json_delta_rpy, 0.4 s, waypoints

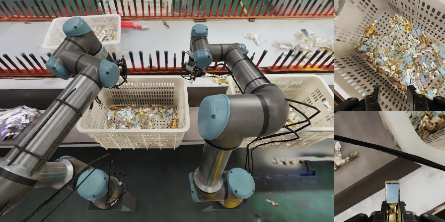R 589 -160 232, 6 -3 -100, 49 87 0, 19. L 414 214 374, 12 -23 -97, -58 77 -26, 45. Camera -152 -1 977, 56 0 -83, -1 -100 0

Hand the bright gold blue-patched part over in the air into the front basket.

{"right": {"position": {"x": -21.3, "y": -3.2, "z": 58.4}, "rotation": {"roll": 2.3, "pitch": -0.6, "yaw": 36.5}, "grip": 0.00}, "left": {"position": {"x": 55.7, "y": -116.6, "z": 20.0}, "rotation": {"roll": -8.8, "pitch": 11.9, "yaw": 11.6}, "grip": 0.51}}
